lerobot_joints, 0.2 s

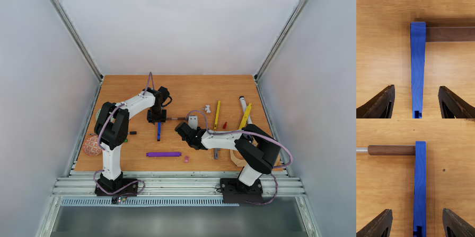R joints 54 99 47 -9 33 42, 294 -66 49, 68 1 -73, 3 -100 1, 50. L joints -29 119 90 -62 0 -29, 338 118 54, -2 1 -100, 0 -100 -1, 46. Camera -107 4 858, 51 0 -86, 0 -100 0
{"right_j1.pos": 53.8, "right_j2.pos": 98.8, "right_j3.pos": 47.3, "right_j4.pos": -8.7, "right_j5.pos": 33.4, "right_j6.pos": 42.2, "right_grip.pos": 54, "left_j1.pos": -28.6, "left_j2.pos": 118.8, "left_j3.pos": 89.9, "left_j4.pos": -62.4, "left_j5.pos": 0.4, "left_j6.pos": -29.0, "left_grip.pos": 50}

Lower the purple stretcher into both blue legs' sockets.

{"right_j1.pos": 56.7, "right_j2.pos": 95.6, "right_j3.pos": 49.7, "right_j4.pos": -13.7, "right_j5.pos": 32.3, "right_j6.pos": 39.4, "right_grip.pos": 55, "left_j1.pos": -24.7, "left_j2.pos": 113.0, "left_j3.pos": 94.2, "left_j4.pos": -70.9, "left_j5.pos": 0.1, "left_j6.pos": -25.2, "left_grip.pos": 50}
